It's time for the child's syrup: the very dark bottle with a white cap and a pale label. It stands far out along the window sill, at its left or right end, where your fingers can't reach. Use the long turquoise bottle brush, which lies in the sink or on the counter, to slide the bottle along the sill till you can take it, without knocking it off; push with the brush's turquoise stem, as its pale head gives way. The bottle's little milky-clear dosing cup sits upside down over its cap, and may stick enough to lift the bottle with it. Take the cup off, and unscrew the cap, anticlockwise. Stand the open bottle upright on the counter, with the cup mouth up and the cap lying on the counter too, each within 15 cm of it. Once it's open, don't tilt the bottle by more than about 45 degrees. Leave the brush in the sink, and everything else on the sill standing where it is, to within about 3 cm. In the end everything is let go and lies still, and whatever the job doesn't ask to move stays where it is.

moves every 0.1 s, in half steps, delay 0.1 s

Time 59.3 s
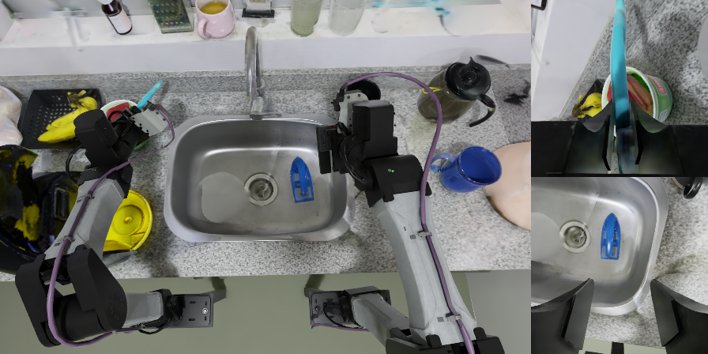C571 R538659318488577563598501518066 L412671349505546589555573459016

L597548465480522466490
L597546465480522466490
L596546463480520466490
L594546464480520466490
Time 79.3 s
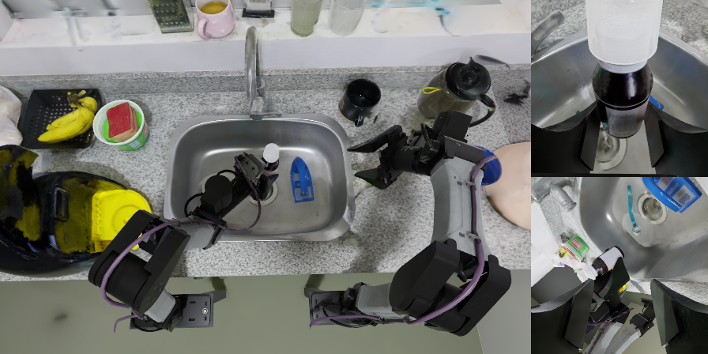C571 R553671319448573545530564430066 L503693321572517568569493428047

R514486499472530554500 L594426507523516474490
R516482500474530555500 L594426507522516472490
R519478502476532555500 L596428504520516473490
R521474503476532555500 L598428506520518473490
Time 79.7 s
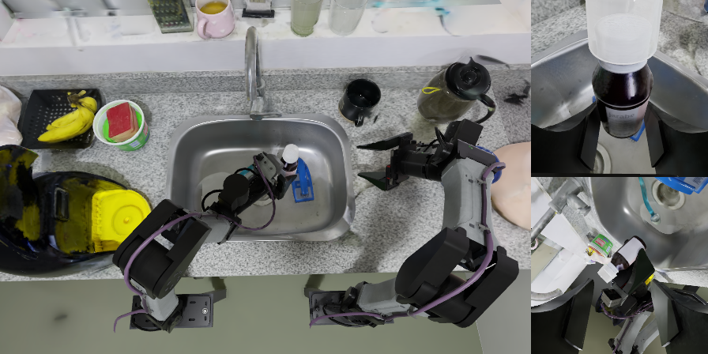C571 R557671319441566546506560421066 L516693321578512561562491422047

R525474502476532557500 L601426503518520471490
R527476502474530557500 L604424504517520469490
R529474501477530559500 L603426502517522469490
R533472502477530559500 L605428500517522469490
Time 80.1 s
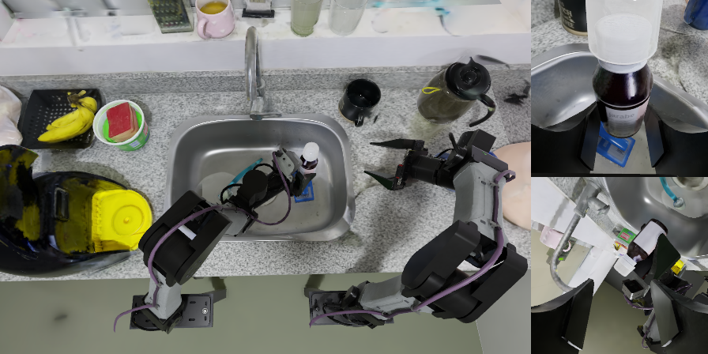C571 R563669320436558551481553417066 L530693323584507555555488417047

R535470502479532560500 L603428501515524470490
R540470503479532560500 L602426499515524470490
R542470503480530562500 L604426496515524470490
R543474500480530562500 L603428494514524470490
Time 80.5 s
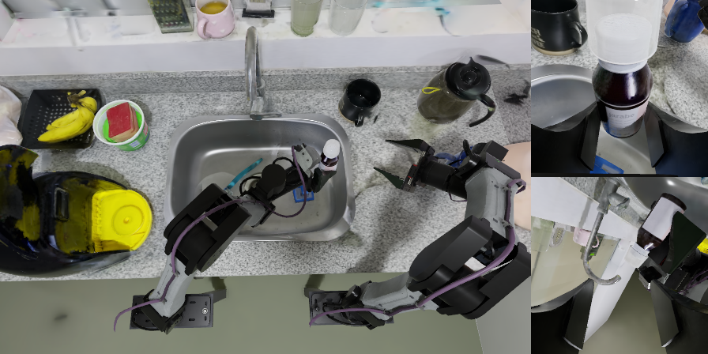C571 R570667321434548558459541418066 L545693325589500546545485412047

R548474501480530564500 L603432492512524471490
R551470500482530564500 L601434491512526471490
R553470500483530566500 L601438491510526473490
R537474500488522552500 L571442487509518477490
